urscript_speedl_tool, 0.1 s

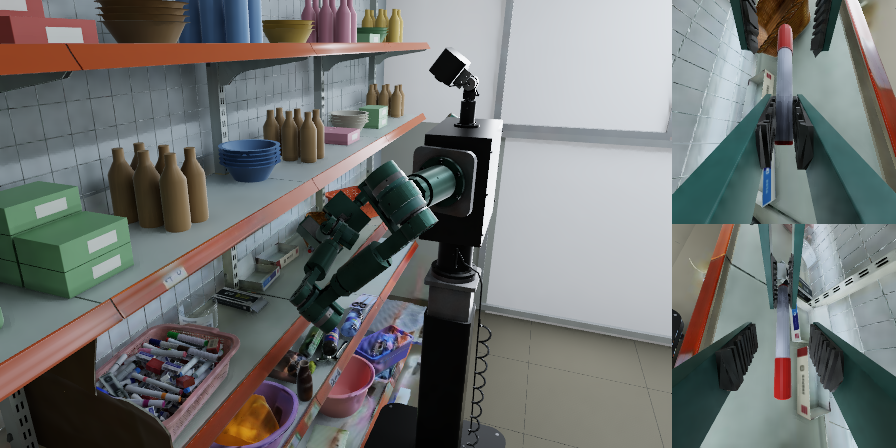R -45 639 1604, -69 57 -45, -72 -63 29, 45. L -76 651 1553, -19 57 80, 72 64 -28, 13. Camera 779, 0 34 94, 100 0 0

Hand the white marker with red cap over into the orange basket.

speedl(in_tool([-0.014, 0.004, 0.017, 0.00, 0.00, 0.00]), a=5) # right
rq_move(116) # right
speedl(in_tool([0.000, 0.000, 0.000, 0.00, 0.00, 0.00]), a=5) # left
rq_move(255) # left
